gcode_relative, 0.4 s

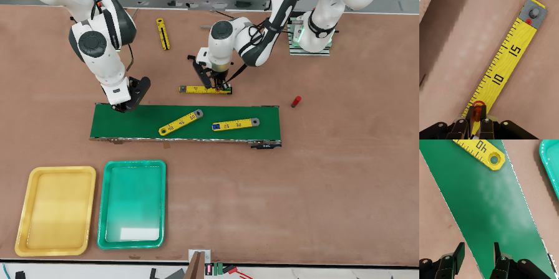R 435 -278 162, 0 0 -100, 91 -43 0, 43. L 279 60 41, 0 -1 -100, -87 -49 0, 13. Camera 865 19 1036, -32 1 -95, -1 100 1

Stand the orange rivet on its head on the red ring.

T2 G91 G1 X0.2 Y0.3 Z-5.7 A-1.0 B-0.3 C-0.1 S0.4
